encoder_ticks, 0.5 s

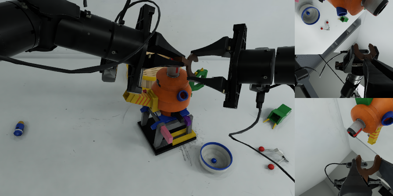R joints 8 83 -61 80 48 36, 355 -80 289, 48 81 -33, -70 14 -70, 46. L joints -24 96 -86 -65 53 -51, 341 -35 311, 21 -89 -40, 70 -15 70, 9. Camera 14 19 515, 74 -1 -67, 0 -100 1
2136,2992,1350,2956,2592,2459,46,1771,3141,1070,1309,2650,1466,9

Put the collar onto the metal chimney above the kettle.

2134,2995,1347,2956,2598,2458,66,1771,3141,1070,1309,2650,1465,0
